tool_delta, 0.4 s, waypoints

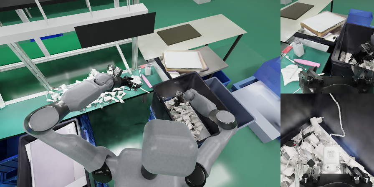R 344 1208 706, -23 93 28, 34 -19 92, 39. L 3 823 652, 63 61 48, 66 -10 -75, 87. Camera 1134, 2 83 56, 100 -3 0

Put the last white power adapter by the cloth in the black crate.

R490503516503496507529 L498499500500500500501
